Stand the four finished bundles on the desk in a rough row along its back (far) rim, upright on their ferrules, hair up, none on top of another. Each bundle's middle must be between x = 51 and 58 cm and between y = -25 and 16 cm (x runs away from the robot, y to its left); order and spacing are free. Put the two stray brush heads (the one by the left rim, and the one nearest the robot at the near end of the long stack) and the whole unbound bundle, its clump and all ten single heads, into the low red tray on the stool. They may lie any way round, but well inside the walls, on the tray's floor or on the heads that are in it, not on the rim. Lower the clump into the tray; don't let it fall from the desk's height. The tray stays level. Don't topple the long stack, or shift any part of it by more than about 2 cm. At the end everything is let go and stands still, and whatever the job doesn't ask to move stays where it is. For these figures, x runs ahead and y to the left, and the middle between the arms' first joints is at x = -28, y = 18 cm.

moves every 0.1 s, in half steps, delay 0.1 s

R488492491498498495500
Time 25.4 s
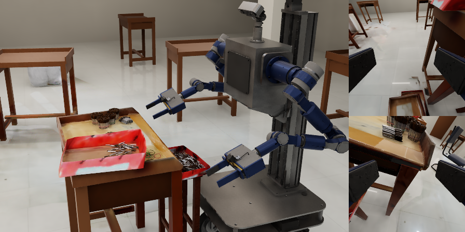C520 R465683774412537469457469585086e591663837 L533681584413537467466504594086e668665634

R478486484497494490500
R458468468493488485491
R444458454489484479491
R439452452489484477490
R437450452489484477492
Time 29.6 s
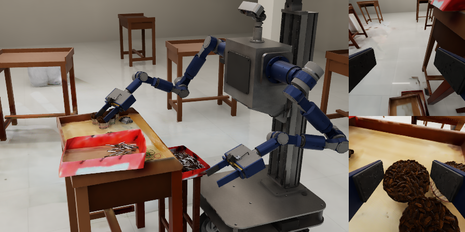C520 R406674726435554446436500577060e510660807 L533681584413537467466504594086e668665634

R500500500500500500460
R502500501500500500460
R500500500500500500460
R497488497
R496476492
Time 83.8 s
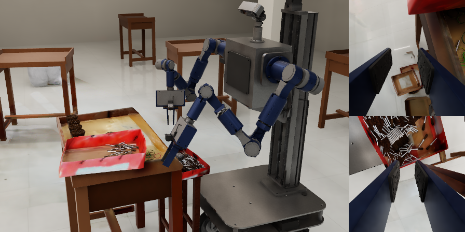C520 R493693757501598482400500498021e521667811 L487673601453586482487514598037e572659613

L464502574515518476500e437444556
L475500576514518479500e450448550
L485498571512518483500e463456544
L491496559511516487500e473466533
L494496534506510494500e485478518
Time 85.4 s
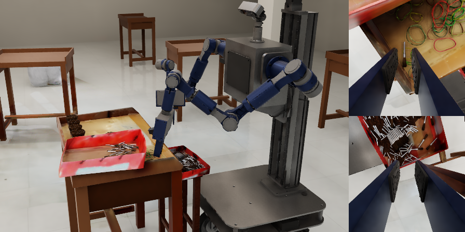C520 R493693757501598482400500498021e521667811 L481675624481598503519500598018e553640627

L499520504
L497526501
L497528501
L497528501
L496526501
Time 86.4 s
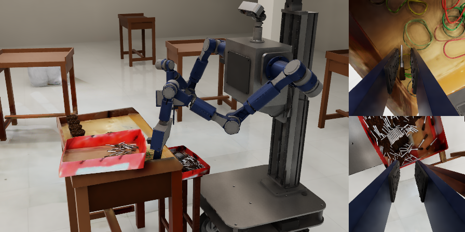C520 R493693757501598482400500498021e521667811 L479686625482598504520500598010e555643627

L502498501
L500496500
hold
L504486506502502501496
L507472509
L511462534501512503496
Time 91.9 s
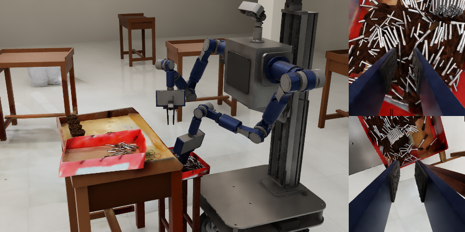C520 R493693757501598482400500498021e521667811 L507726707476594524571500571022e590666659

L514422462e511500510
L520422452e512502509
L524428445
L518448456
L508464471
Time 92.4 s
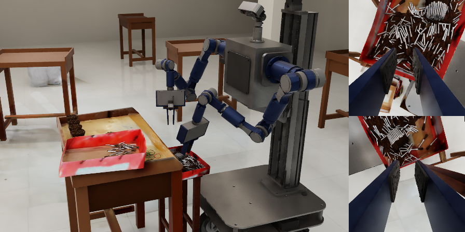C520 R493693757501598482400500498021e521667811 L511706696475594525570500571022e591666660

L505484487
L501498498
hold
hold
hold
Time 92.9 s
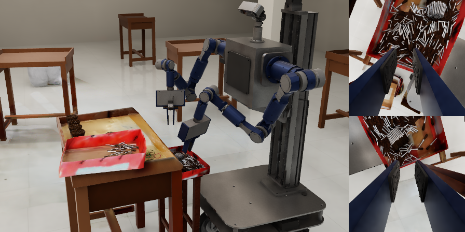C520 R493693757501598482400500498021e521667811 L512703694475594524570500571022e591666660

hold
hold
hold
hold
hold
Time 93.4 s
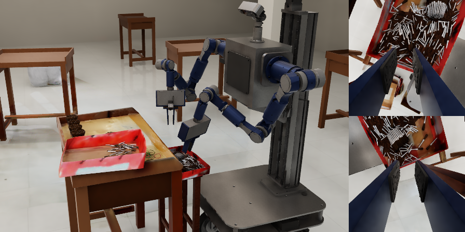C520 R493693757501598482400500498021e521667811 L512703694475594524570500571022e591666660

hold
hold
hold
hold
hold
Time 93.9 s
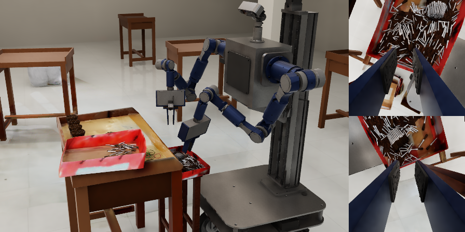C520 R493693757501598482400500498021e521667811 L512703694475594524570500571022e591666660

done
